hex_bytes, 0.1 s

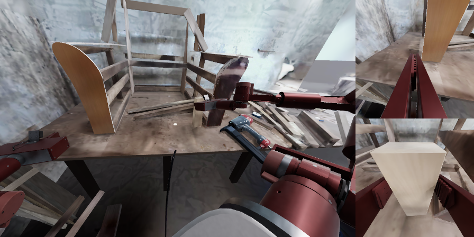R 157 305 681, -39 38 84, 90 -2 43, 53. L -483 336 357, -28 25 93, 96 0 29, 0. Base. Head -36 33. Camera 508, 3 53 85, 100 -6 0

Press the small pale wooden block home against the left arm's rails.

8037F88038008067EADF6800800800800800800FFF800800800800800
